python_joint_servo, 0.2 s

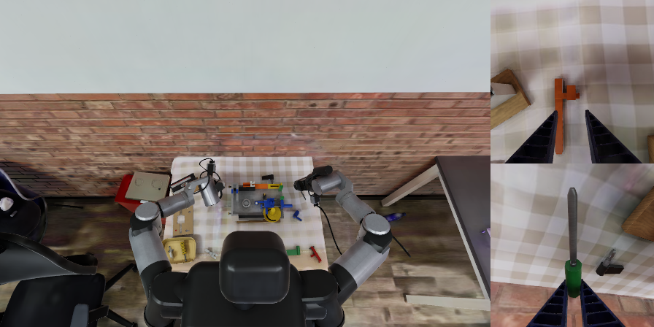R joints -64 -68 70 -79 -91 43 90, 507 -273 105, 30 22 -93, -42 90 8, 15. L joints -70 46 -76 -85 46 60 21, 516 156 74, 50 3 -87, 0 -100 -3, 33. Camera 25 -4 1296, 45 0 -89, -1 -100 0
right.servo_j([-1.111, -1.181, 1.217, -1.373, -1.593, 0.743, 1.569])
right.gripper.move(0.015)
left.servo_j([-1.220, 0.805, -1.331, -1.482, 0.804, 1.056, 0.358])
left.gripper.move(0.033)

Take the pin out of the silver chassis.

right.servo_j([-1.085, -1.184, 1.233, -1.382, -1.565, 0.711, 1.550])
right.gripper.move(0.000)
left.gripper.move(0.032)
